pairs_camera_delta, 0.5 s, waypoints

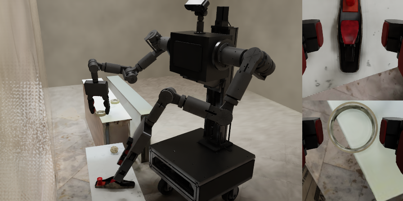R -420 91 2195, 2 82 58, 99 5 -10, 106. L -157 349 1325, -50 81 31, 6 -32 94, 106. Base. Camera 1357, 0 -94 -34

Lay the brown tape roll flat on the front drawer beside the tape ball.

R: position x=+2 y=+8 z=+2 rotation rx=-0.2 ry=+0.1 rz=-0.5 grip=-49 | base forward=+0 left=+0 turn_left=+0.0
